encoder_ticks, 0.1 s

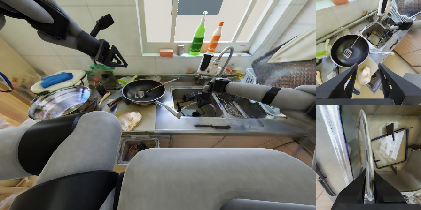R joints -49 57 -56 -104 -12 36 -70, 511 -241 33, 3 2 -100, 100 -3 3, 14. L joints 0 90 60 -130 106 74 -30, 437 211 361, 44 -59 -68, -71 -69 14, 54. Torso joints 557. Base. Camera 64 62 501, 70 0 -72, 0 -100 0
1494,2692,1415,859,1907,2452,1253,14,2049,3076,2727,567,3259,2888,1712,54,557,0,0,2048

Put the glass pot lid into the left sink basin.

1490,2690,1415,859,1899,2452,1257,54,2049,3076,2727,567,3259,2888,1712,55,557,0,0,2048
